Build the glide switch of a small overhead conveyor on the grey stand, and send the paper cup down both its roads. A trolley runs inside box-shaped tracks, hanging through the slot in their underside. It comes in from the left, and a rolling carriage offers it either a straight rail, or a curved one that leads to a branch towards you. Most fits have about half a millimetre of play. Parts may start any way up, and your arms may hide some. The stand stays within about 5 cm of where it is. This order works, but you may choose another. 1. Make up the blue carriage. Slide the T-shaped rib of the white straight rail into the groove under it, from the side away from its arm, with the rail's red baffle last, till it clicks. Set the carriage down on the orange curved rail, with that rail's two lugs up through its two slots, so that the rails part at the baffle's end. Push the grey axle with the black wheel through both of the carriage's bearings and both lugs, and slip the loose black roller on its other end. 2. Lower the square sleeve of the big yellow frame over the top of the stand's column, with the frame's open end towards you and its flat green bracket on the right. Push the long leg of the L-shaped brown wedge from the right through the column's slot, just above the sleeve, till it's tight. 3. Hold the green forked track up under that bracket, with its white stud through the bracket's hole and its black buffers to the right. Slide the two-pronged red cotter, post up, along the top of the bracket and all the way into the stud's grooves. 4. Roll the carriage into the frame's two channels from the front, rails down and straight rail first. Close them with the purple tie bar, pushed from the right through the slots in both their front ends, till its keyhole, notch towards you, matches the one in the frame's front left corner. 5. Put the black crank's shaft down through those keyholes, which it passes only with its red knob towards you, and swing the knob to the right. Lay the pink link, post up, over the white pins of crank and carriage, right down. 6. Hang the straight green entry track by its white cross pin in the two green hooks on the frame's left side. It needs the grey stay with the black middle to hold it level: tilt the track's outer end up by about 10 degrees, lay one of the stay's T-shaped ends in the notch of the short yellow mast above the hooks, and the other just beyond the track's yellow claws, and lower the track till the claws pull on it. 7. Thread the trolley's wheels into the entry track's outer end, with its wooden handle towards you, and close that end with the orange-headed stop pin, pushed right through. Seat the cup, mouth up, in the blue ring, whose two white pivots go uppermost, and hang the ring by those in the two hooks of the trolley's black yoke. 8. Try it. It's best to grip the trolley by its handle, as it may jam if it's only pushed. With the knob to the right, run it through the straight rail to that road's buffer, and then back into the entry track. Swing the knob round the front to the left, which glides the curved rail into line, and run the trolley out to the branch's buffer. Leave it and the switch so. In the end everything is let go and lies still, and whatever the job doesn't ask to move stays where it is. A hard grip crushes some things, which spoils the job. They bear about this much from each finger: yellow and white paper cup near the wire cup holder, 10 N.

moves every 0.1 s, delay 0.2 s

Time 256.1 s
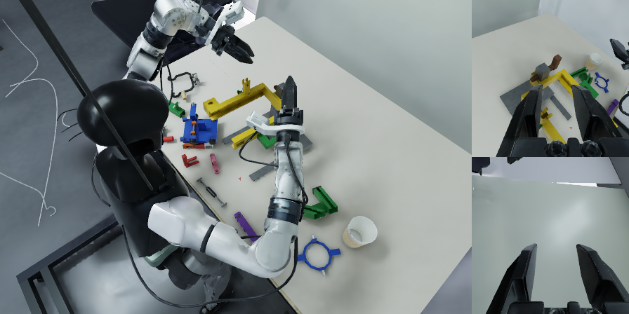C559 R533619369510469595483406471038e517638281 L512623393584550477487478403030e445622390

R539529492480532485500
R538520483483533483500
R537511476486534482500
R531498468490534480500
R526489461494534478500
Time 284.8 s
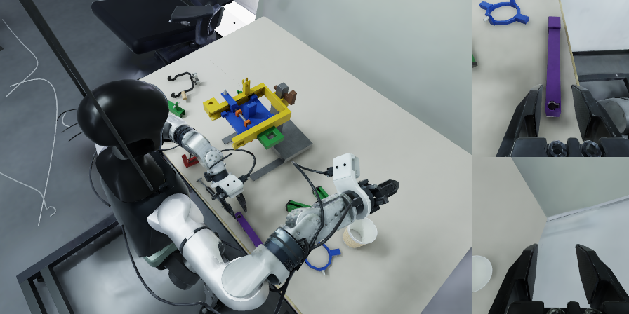C559 R578640312582536545551418473036e504625267 L505698319545562435418500443030e452671379

R472547483512507538500 L501502500
R467544487513507538500
R461538492513505538500
R457535495514504539500
R462525498512503532500
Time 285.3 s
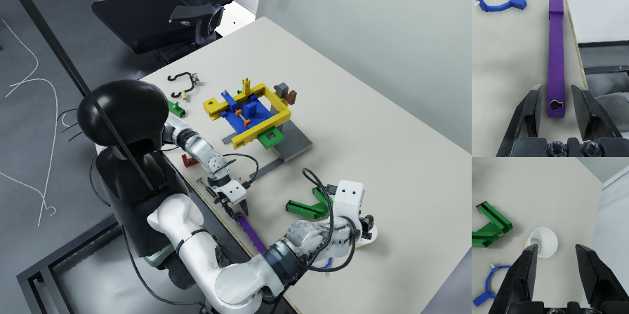C559 R567659305558567546581463454036e501625264 L505701318544564437417501444030e454671377

R468518499510502526500
R480510500505501515500
R490506500502501507500e498495501
R496504500e499495501
R498499503
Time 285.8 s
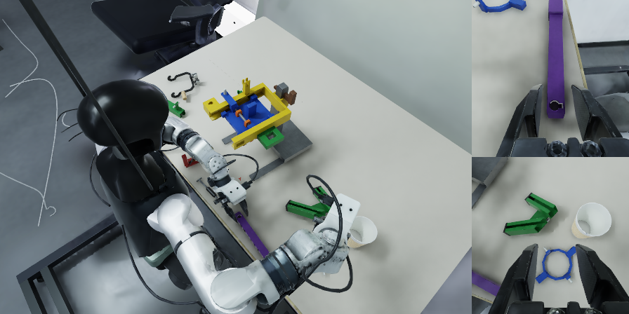C559 R556666303536577553585497447036e500625263 L505701318544564437417501444030e454671377

R501492507502498498500
R500498503
R499503499
R500502499
hold
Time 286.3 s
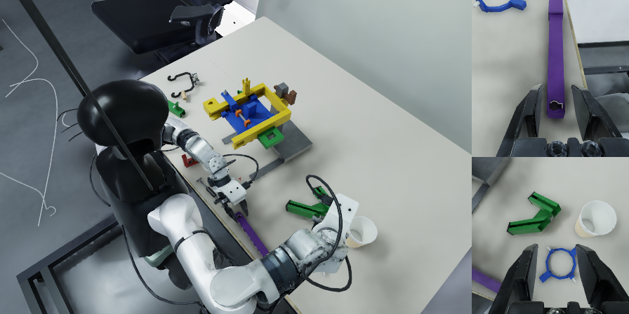C559 R555666304535577554585497448036e500624263 L506701318544564437417501444030e454671377

hold
hold
hold
L505503496501500499500
L508505492
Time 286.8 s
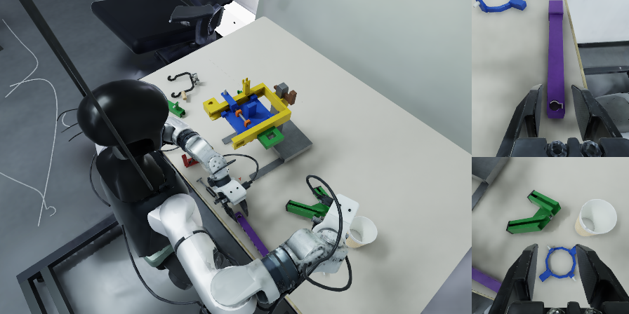C559 R555666304535577553585497448036e500624264 L506701318544564437417501444030e454672377

L508507492
L506507494
L505506495
L504506494
L503506494
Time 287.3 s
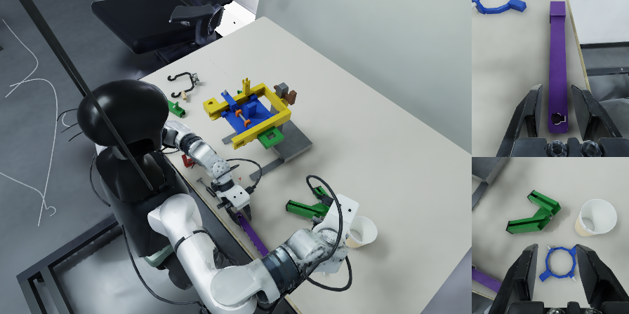C559 R555666304535577553585497448036e500624264 L508703315545564437418501443030e456672374

L503505495
L502505496
L502505495
L501504497
L500503498
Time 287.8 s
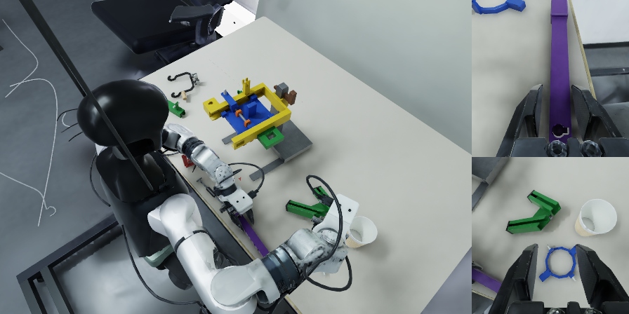C559 R555666304535577553585497448036e500624264 L510705313545564437418502443030e457673372

L499502498500501500470
L499501498500501500470
L498501498500501500480
L498501499500501500480
L498501499500501500480
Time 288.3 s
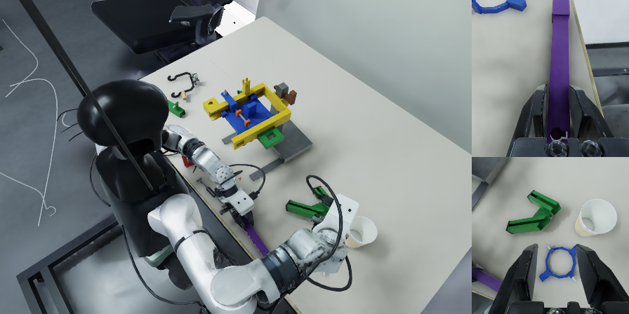C559 R555666304535577553585497448036e500624264 L511705313545564437418502443021e458673372

hold
hold
hold
hold
L500497500
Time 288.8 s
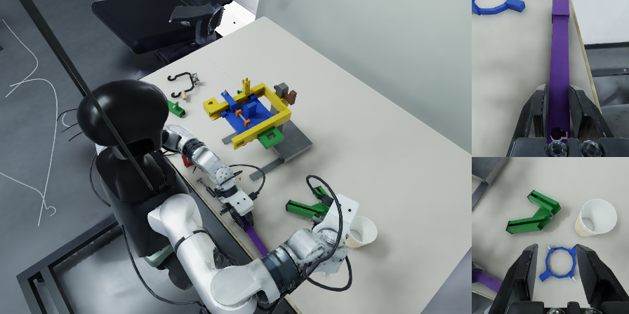C559 R555666304535577553585497448036e500624264 L510705313545563437418502443021e458673372

L500494500
L501490501
L501486501500500499490
L503482501500500497490
L504480500500501495490
L505479500500502494490
L505479500500502494490
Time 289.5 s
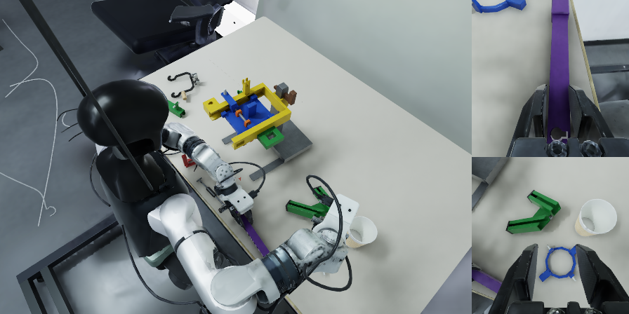C559 R555666304535577553585497448036e500624264 L510703314544565439417503444021e458671373

L505479500500502494490
L504479499500502495490
L503479500500502495490
L502479500500501495490
L502479500500501495490
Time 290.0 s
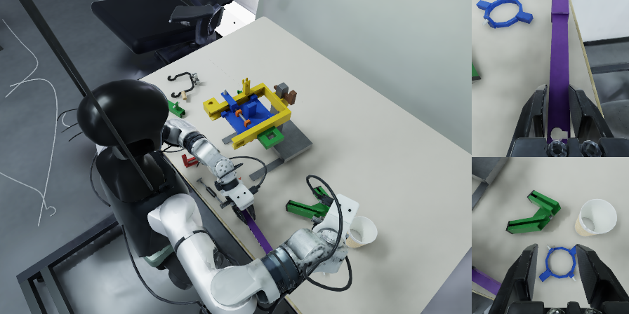C559 R555666304535577553585497448036e500624264 L511697315546565440417509446021e460668374

L503478499500502495490
L503478500501502494490
L502479501501502494490
L501474502502502493490
L502468504503502491490
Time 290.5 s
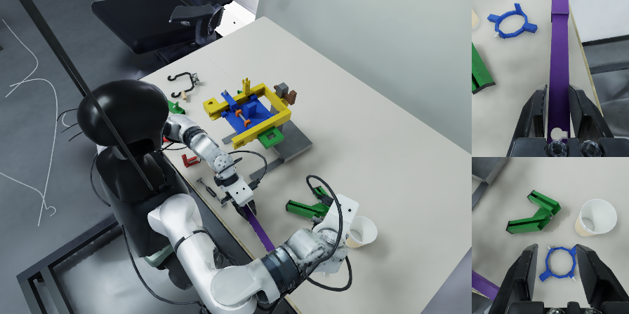C559 R555666304535577553585497448036e500624264 L512692317548565441416515448021e461665376

L501452509506503486490
L500440513509504482490
R505501504496496494494 L499433517510504478490
R511503509491492489494 L498433519510504477490
R516506522485485481500 L498434523509504477490
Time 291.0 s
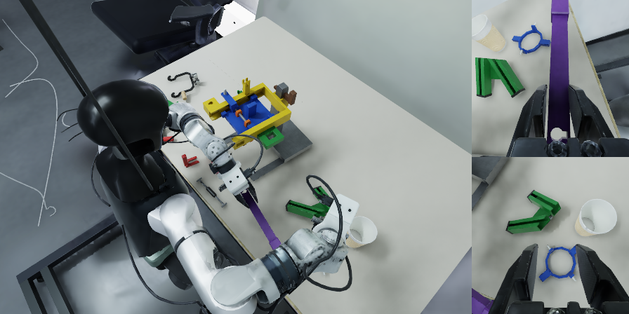C559 R556666305535577553586496449035e501625264 L512674322558561446419537455021e462655381

R520508530483481476500 L499434523508505477490
R517510541487477472500 L497436525509507477490
R513511548491475471500 L496436527511508476490
R502512554499474471500 L490439530516508477490
R494509560505473471500 L486441533520507478490
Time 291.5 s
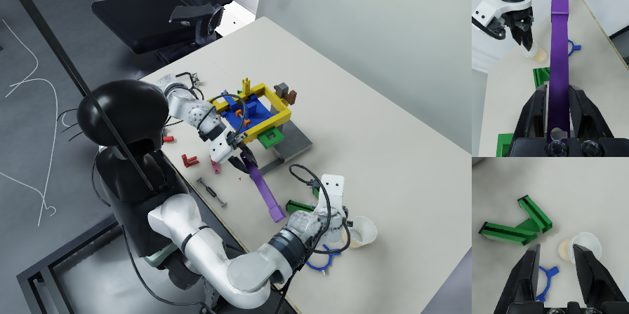C559 R562670319546573551589459479032e507626269 L511649335571551451431565468021e454640389

R486501551514478472500 L486453528520505482490
R482493545521481473500 L487465522518504486490
R482481523525488472500 L494478513511501491490
R482473508528492472500 L499484509504499494490
R485464481526500471500 L502489503500499496490
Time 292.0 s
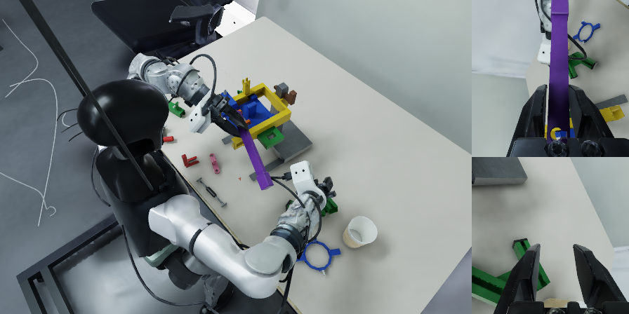C559 R558673339551540576568428492032e510629272 L505634347577548458445584494021e442631394

R487460465523504470500 L503489504499499496490
R486459454516507470500 L503490504499499497490
R484462450511509471500 L503490504499498497490
R478465450505509470500 L503492504499498498490
R474467451501509469500 L502495503
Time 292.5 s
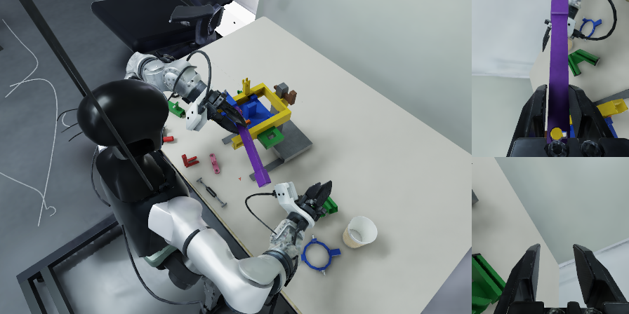C559 R554656323564488576527411464032e504627267 L505633347578547458447584495021e441630394

R475475463498506474500 L502497502
R478484475496504480500 L501498500
R487494487497502490500e494491501
R493499493498501497500e498494502
R498499499
